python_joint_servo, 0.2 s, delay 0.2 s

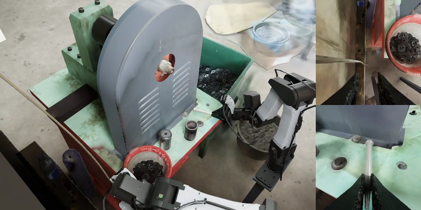R joints -28 103 17 52 -45 -23, 334 -263 24, 84 35 -41, 37 -93 -4, 12. L joints 25 70 65 -57 12 21, 281 311 195, 51 0 -86, 0 -100 1, 29. Camera 24 464 1006, 43 -46 -78, -73 -68 0
right.servo_j([-0.482, 1.801, 0.298, 0.901, -0.789, -0.405])
right.gripper.move(0.012)
left.servo_j([0.434, 1.224, 1.138, -0.988, 0.216, 0.365])
left.gripper.move(0.029)

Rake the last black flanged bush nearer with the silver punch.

right.servo_j([-0.469, 1.936, 0.286, 1.117, -0.801, -0.377])
right.gripper.move(0.000)
left.gripper.move(0.030)
